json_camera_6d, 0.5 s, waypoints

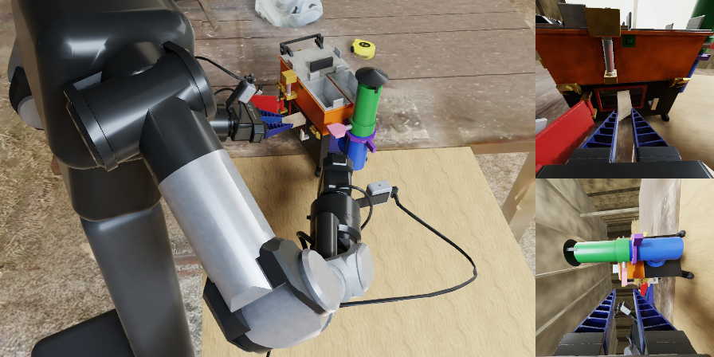R 130 -66 1051, 13 -75 65, -4 65 76, 33. L 47 -135 1245, 95 -10 31, 29 67 -68, 24. Camera 895, 0 -69 -73
{"right": {"position": [0.130, -0.066, 1.051], "rotation": [0.991, 0.126, -0.056, -0.040, 0.651, 0.758], "gripper": 0.033}, "left": {"position": [0.047, -0.135, 1.245], "rotation": [0.145, -0.733, -0.664, 0.292, 0.673, -0.679], "gripper": 0.024}}

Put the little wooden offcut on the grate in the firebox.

{"right": {"position": [0.130, -0.066, 1.051], "rotation": [0.991, 0.125, -0.057, -0.038, 0.652, 0.757], "gripper": 0.032}, "left": {"position": [0.056, -0.136, 1.247], "rotation": [0.146, -0.731, -0.667, 0.290, 0.676, -0.677], "gripper": 0.000}}
